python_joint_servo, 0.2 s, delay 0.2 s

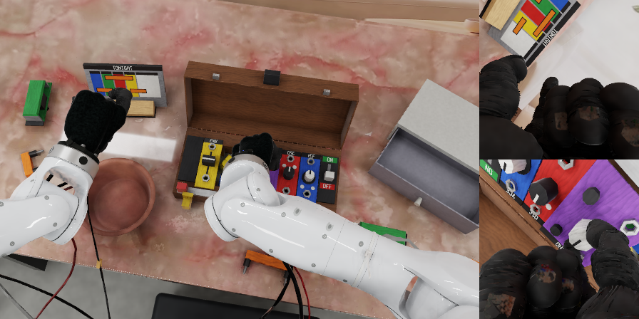R joints -49 -72 10 -92 -82 38 64, 434 -9 72, 0 0 -100, -100 2 0, 22, tips 14 -127 197, 9 -165 196, 8 -122 129, 21 -120 123, 31 -118 111. L joints 63 -18 -20 -115 70 44 -3, 466 280 185, 55 -3 -84, 84 -4 55, 33, tips -10 120 190, -10 168 192, -1 122 126, 9 123 120, 18 125 101. Camera 85 -24 957, 38 6 -93, 15 -99 0
right.servo_j([-0.847, -1.265, 0.170, -1.611, -1.429, 0.661, 1.118])
right.gripper.move(0.022)
right.move_thumb(0.014, -0.127, 0.197)
right.move_index(0.009, -0.165, 0.196)
right.move_middle(0.008, -0.122, 0.129)
right.move_ring(0.021, -0.120, 0.123)
right.move_little(0.031, -0.118, 0.111)
left.servo_j([1.105, -0.309, -0.350, -2.000, 1.227, 0.767, -0.054])
left.gripper.move(0.033)
left.move_thumb(-0.010, 0.120, 0.190)
left.move_index(-0.010, 0.168, 0.192)
left.move_middle(-0.001, 0.122, 0.126)
left.move_ring(0.009, 0.123, 0.120)
left.move_little(0.018, 0.125, 0.101)

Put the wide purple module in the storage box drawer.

right.servo_j([-0.741, -1.147, 0.234, -1.849, -1.369, 0.564, 1.260])
right.gripper.move(0.013)
right.move_thumb(0.014, -0.128, 0.197)
left.gripper.move(0.036)
